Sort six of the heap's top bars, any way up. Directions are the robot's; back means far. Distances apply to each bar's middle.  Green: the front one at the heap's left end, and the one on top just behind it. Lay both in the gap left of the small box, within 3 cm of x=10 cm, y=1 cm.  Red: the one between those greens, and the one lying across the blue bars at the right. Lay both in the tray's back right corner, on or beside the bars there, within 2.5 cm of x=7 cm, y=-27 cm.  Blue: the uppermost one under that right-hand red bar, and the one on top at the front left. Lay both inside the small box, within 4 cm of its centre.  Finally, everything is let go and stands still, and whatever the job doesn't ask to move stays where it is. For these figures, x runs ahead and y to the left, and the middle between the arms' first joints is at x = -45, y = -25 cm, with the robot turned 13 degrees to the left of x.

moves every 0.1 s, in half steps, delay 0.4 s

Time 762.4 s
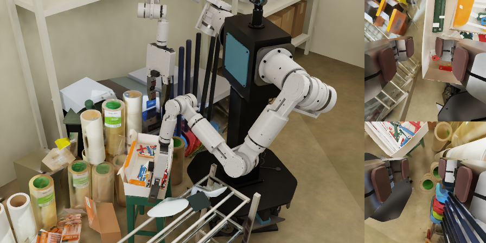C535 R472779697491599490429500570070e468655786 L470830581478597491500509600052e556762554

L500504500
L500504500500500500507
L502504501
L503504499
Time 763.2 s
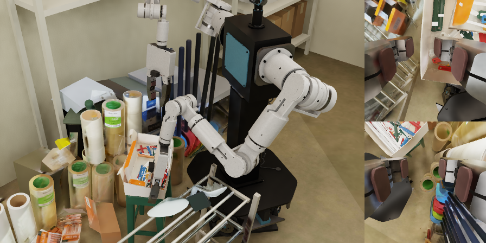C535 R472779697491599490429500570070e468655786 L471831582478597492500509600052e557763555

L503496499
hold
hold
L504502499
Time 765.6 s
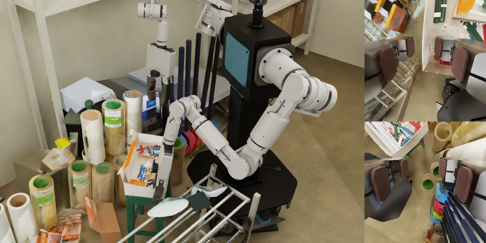C535 R472779697491599490429500570070e468655786 L474832581478597491499509600052e560766556

L500500500
hold
L502498501
hold
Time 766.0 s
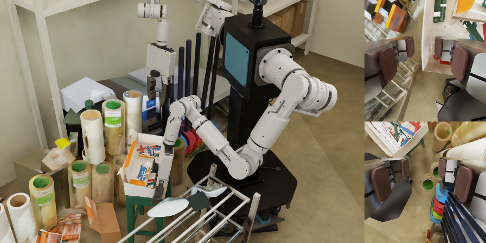C535 R472779697491599490429500570070e468655786 L475832581478597491500509600052e560767556

hold
hold
hold
hold
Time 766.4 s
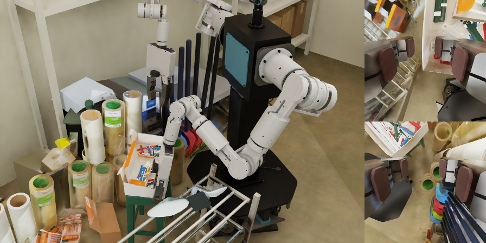C535 R472779697491599490429500570071e468655786 L475832581478597491500509600052e560767556

hold
hold
hold
hold
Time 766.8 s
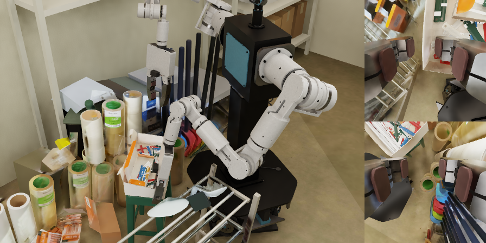C535 R472779697491599490429500570070e468655786 L475832581478597491500509600052e560767556

hold
hold
hold
hold
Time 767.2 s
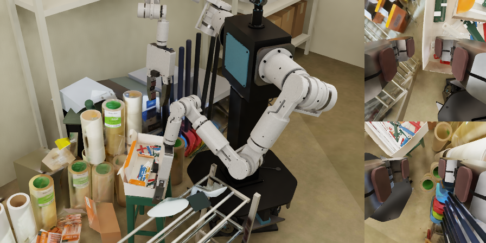C535 R472779697491599490429500570070e468655786 L475832581478597491500509600052e560767556

hold
hold
hold
hold
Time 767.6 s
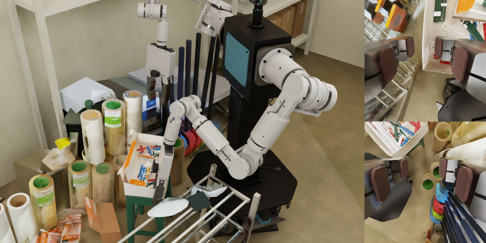C535 R472779697491599490429500570071e468655786 L475832581478597491500509600052e560767556

hold
hold
hold
hold
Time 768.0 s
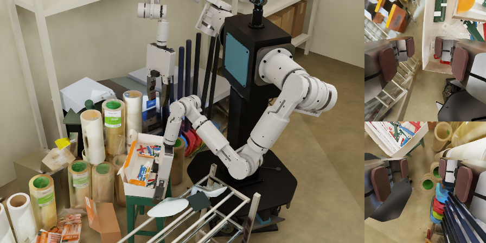C535 R472779697491599490429500570070e468655786 L475832581478597491500509600052e560767556

hold
hold
hold
hold
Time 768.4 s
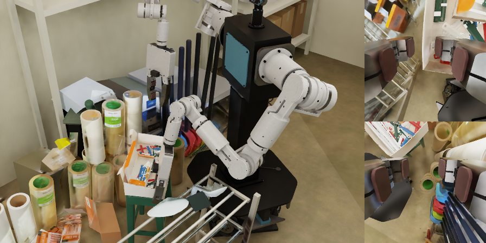C535 R472779697491599490429500570070e468655786 L475832581478597491500509600052e560767556

hold
hold
hold
hold
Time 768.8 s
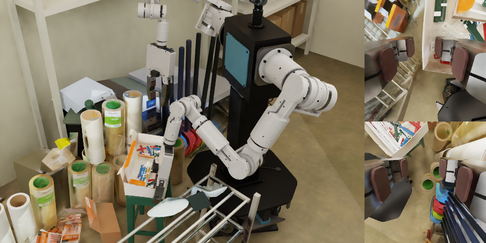C535 R472779697491599490429500570071e468655786 L475832581478597491500509600052e560767556

hold
hold
hold
hold
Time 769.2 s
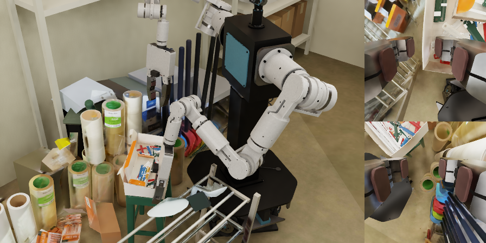C535 R472779697491599490429500570070e468655786 L475832581478597491500509600052e560767556

hold
hold
hold
hold
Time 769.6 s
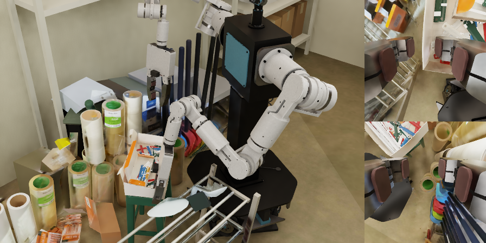C535 R472779697491599490429500570070e468655786 L475832581478597491500509600052e560767556

hold
hold
hold
hold
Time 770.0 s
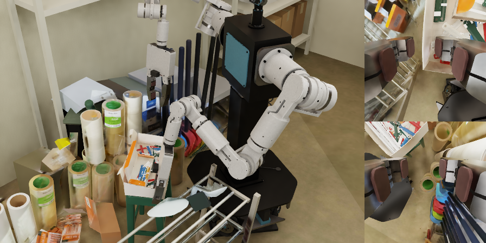C535 R472779697491599490429500570071e468655786 L475832581478597491500509600052e560767556

hold
hold
hold
hold
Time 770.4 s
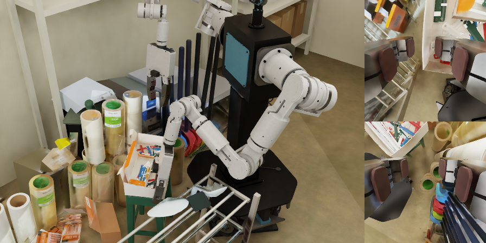C535 R472779697491599490429500570070e468655786 L475832581478597491500509600052e560767556

hold
hold
hold
hold
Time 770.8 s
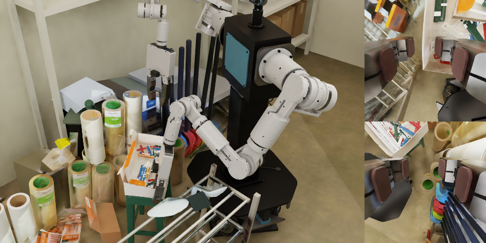C535 R472779697491599490429500570070e468655786 L475832581478597491500509600052e560767556

hold
hold
hold
hold
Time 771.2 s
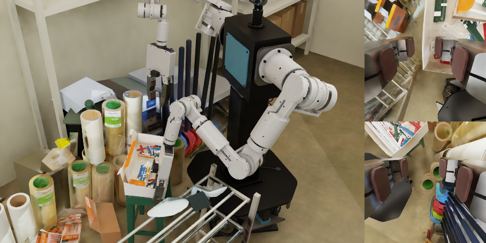C535 R472779697491599490429500570071e468655786 L475832581478597491500509600052e560767556

hold
L493472502501498498500
L489444502499496496500
L484418503501494492500
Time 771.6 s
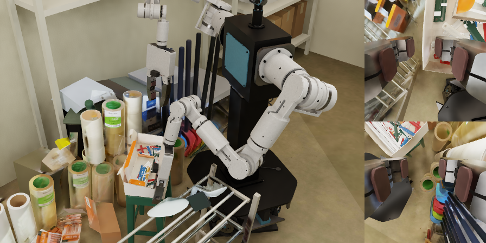C535 R472779697491599490429500570070e468655786 L475832581478597491500509600052e560767557

L483404505500490487500
L483414511502478488500e423416519
L487432519504470489500e435420515
L494458521502458488500
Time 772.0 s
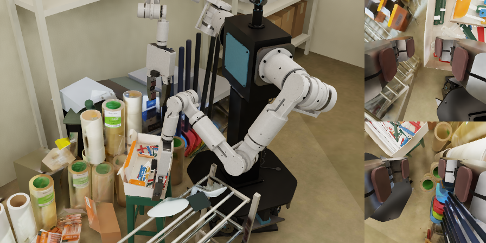C535 R472779697491599490429500570070e468655786 L475825581482598491498509600053e555762559

L498478533505446487500
L503486539505442487500e466444530
L503486539505442487500e467440514
L502486530505444487500
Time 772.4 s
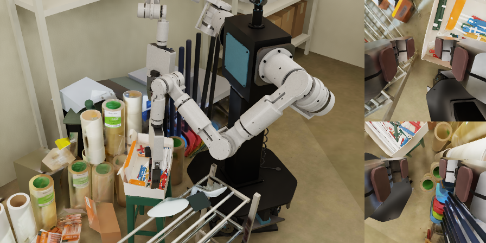C535 R472779697491599490429500570071e468655786 L473810583493599490480508598052e541747564

L505488534507442488500
L513496539510442491500
L521504542513442494500e508514479
L525510541514442497500e515532465
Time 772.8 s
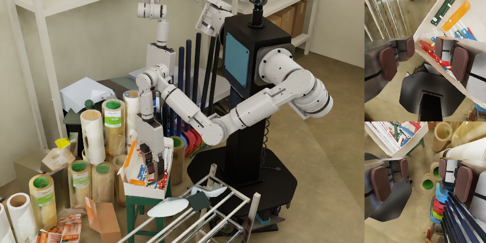C535 R472779697491599490429500570070e468655786 L474807590508600494441509580052e534737570

L523510530512444496500
L524510534512448496500
L522510534512450496500
L518508528510464497500e523534472
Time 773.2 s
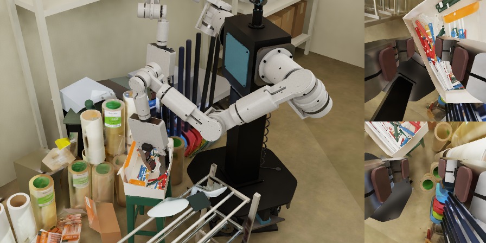C535 R472779697491599490429500570070e468655786 L478807599514599508412508547052e533735573

L514506520507474498500e515522459
L506504500503488499500
hold
hold
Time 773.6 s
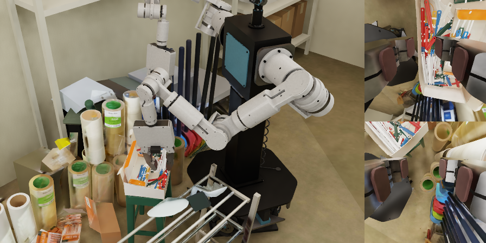C535 R472779697491599490429500570071e468655786 L482809606511597521401509512052e539744572

hold
hold
hold
hold
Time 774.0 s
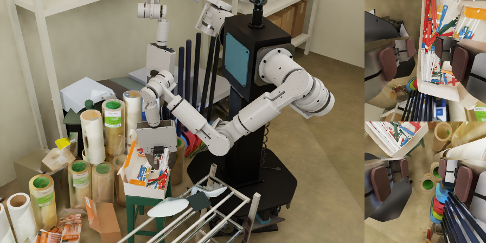C535 R472779697491599490429500570070e469655786 L484809607510596524401509504052e540747567

hold
hold
hold
hold
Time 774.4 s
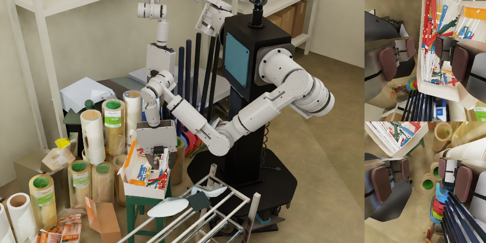C535 R472779697491599490429500570070e469655786 L484809607510596524401509504052e540747567

hold
hold
hold
hold
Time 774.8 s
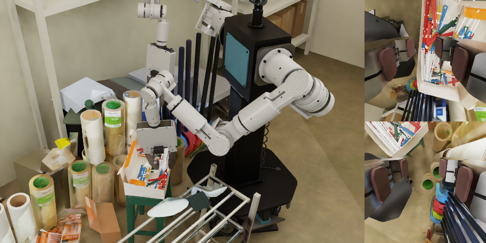C535 R472779697491599490429500570071e469655786 L484809607510596524401509504052e540747567

hold
hold
hold
hold
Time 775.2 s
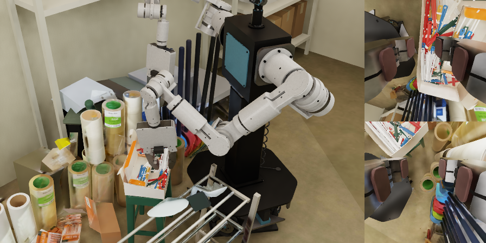C535 R472779697491599490429500570071e469655786 L484809607510596524401509504052e540747567

hold
hold
hold
hold
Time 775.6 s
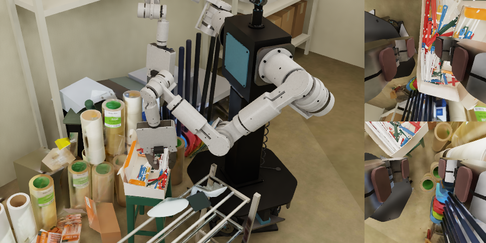C535 R472779697491599490429500570070e469655786 L484809607510596524401509504052e540747567

hold
hold
hold
hold
